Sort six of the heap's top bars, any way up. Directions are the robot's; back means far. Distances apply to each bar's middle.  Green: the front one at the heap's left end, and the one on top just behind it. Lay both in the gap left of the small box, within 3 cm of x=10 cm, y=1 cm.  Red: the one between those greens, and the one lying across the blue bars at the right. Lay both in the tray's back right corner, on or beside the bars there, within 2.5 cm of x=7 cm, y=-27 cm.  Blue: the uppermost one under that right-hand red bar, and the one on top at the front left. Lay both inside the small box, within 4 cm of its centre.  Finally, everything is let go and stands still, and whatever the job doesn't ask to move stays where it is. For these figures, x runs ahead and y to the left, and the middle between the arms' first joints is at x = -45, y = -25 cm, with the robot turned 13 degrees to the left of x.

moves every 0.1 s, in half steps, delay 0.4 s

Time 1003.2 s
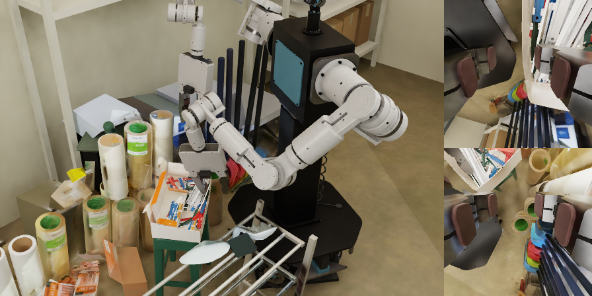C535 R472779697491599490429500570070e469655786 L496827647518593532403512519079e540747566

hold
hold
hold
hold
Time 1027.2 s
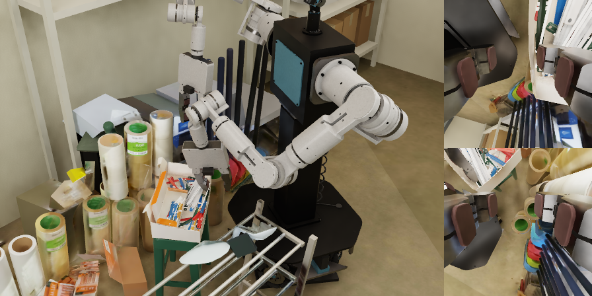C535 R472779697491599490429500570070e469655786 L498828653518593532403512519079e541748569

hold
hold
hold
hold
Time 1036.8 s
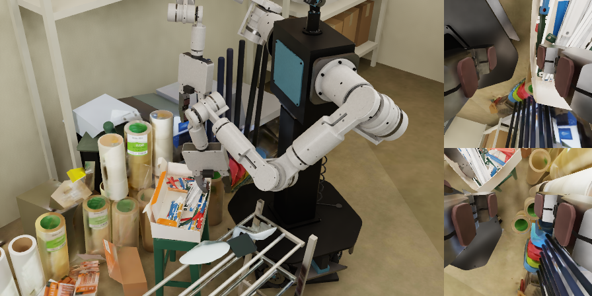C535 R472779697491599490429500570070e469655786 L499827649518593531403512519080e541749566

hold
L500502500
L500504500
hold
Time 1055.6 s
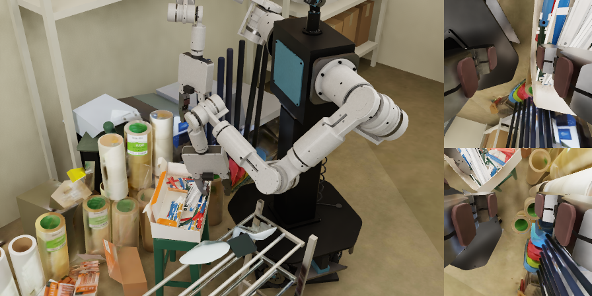C535 R472779697491599490429500570071e469655786 L498828645518593532403512519080e543750565

hold
hold
hold
hold
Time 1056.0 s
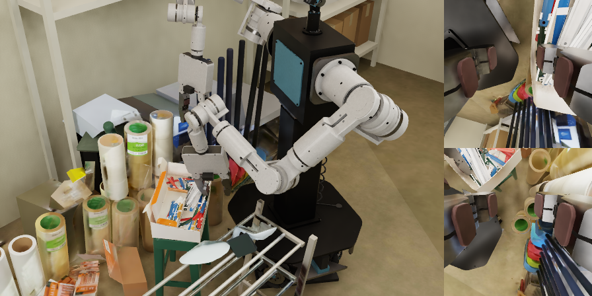C535 R472779697491599490429500570070e469655786 L498828645518593532403512519080e543750565

hold
hold
L498500499
L496500501
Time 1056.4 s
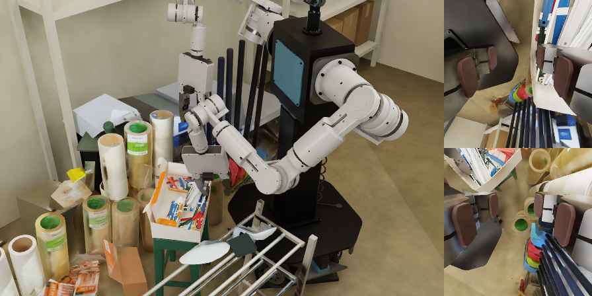C535 R472779697491599490429500570070e469655786 L498828645518593532403512519080e543750565

L496500501
L494500500
L496500501
L496498499
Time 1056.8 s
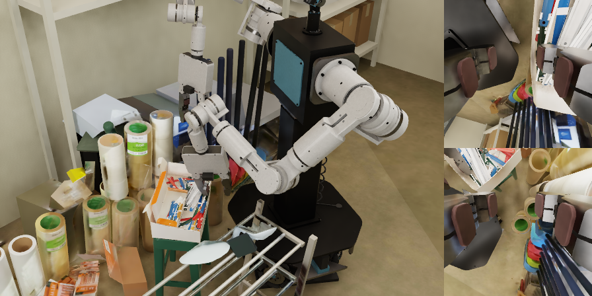C535 R472779697491599490429500570071e469655786 L498828645518593532403512519080e542750565

L496498499
L496500499
L496500501
L496500501
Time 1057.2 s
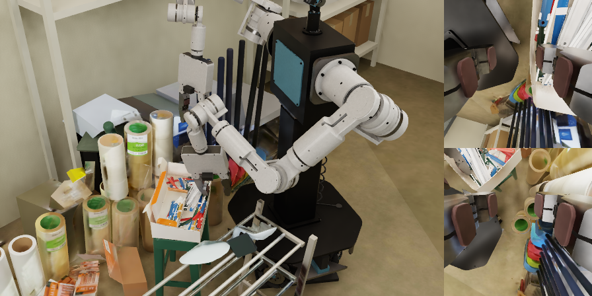C535 R472779697491599490429500570070e469655786 L498828645518593532403512520080e542750565

hold
hold
hold
hold
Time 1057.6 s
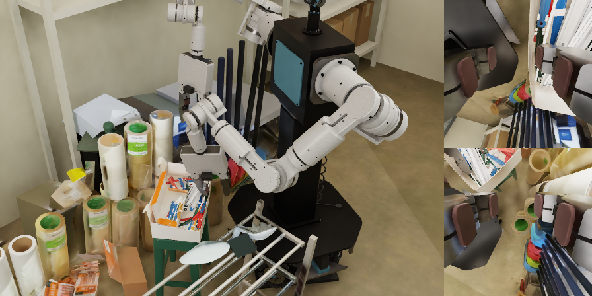C535 R472779697491599490429500570070e469655786 L498828645518593531403512520079e542749565

hold
hold
hold
hold
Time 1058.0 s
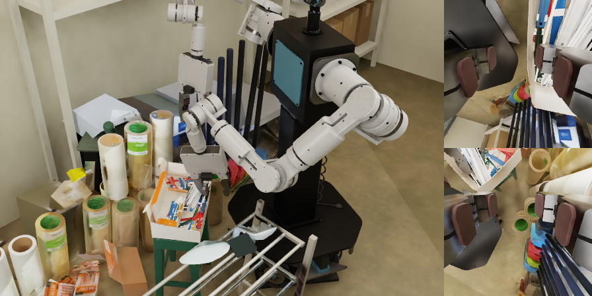C535 R472779697491599490429500570071e469655786 L497828645518593531403512520079e542749565

hold
hold
hold
hold
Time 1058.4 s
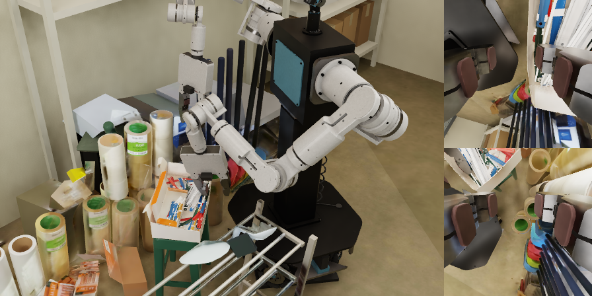C535 R472779697491599490429500570070e469655786 L497828645518593531403512520079e542749565

hold
hold
hold
hold
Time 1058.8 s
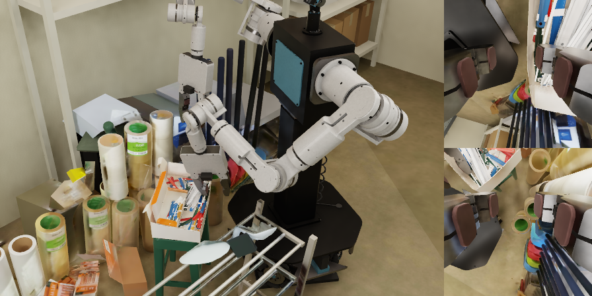C535 R472779697491599490429500570070e469655786 L497828645518593531403512520079e542749565

hold
hold
hold
hold
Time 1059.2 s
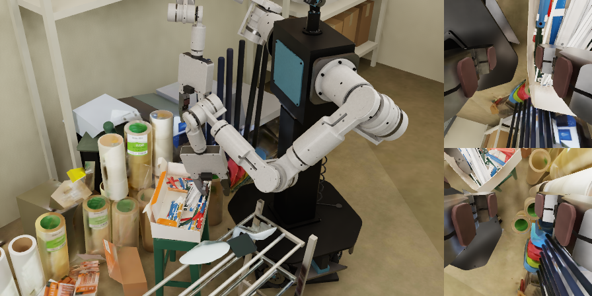C535 R472779697491599490429500570071e469655786 L497828645518593531403512520079e542749565

hold
hold
hold
hold
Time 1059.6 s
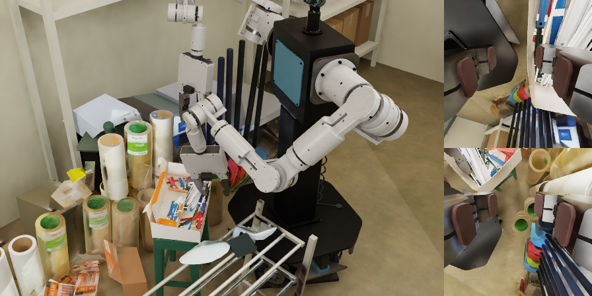C535 R472779697491599490429500570070e469655786 L497828645518593531403512520079e542749565

hold
hold
hold
hold
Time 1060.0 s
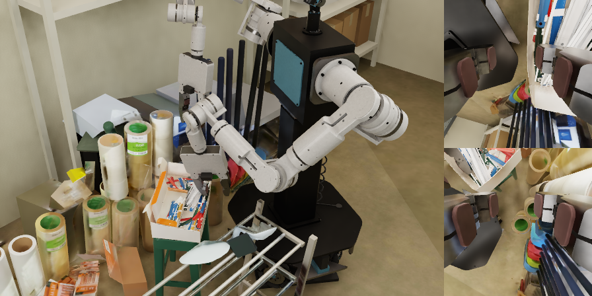C535 R472779697491599490429500570070e469655786 L497828645518593531403512520079e542749565

hold
hold
hold
hold
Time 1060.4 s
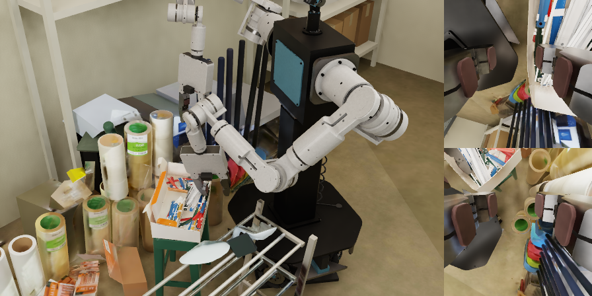C535 R472779697491599490429500570071e469655786 L497828645518593531403512520079e542749565

hold
hold
hold
hold
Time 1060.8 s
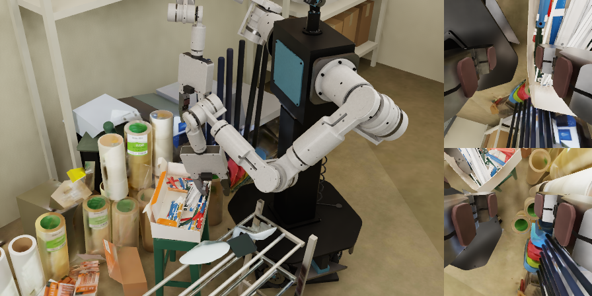C535 R472779697491599490429500570070e469655786 L497828645518593531403512520079e542749565

hold
hold
hold
hold
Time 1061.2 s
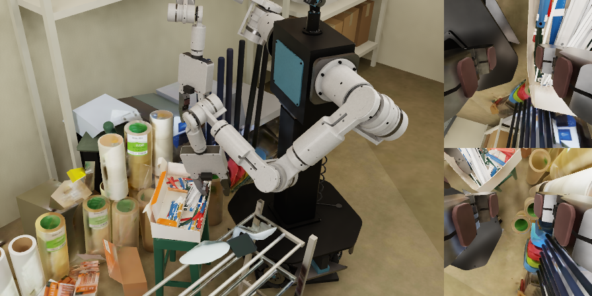C535 R472779697491599490429500570070e469655786 L497828645518593531403512520079e542749565

hold
hold
hold
hold
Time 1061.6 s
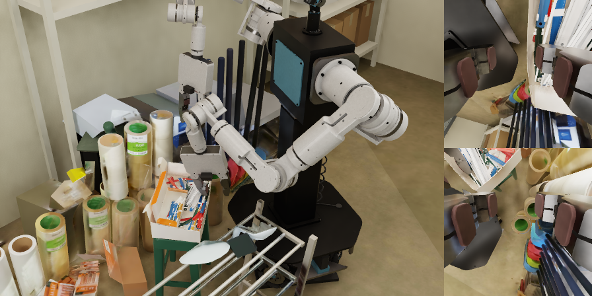C535 R472779697491599490429500570071e469655786 L497828645518593531403512520079e542749565

hold
hold
hold
hold
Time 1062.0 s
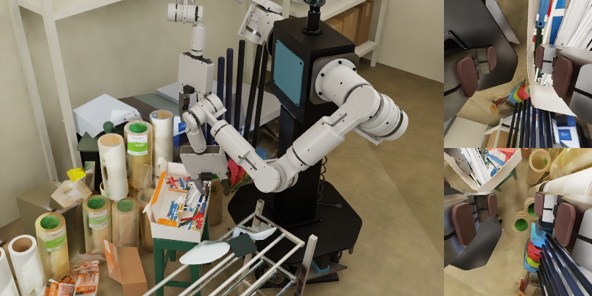C535 R472779697491599490429500570070e469655786 L497828645518593531403512520079e542749565

hold
hold
hold
hold
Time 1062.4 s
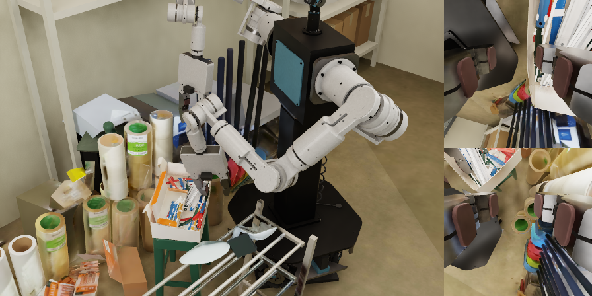C535 R472779697491599490429500570070e469655786 L497828645518593531403512520079e542749565

hold
hold
hold
hold
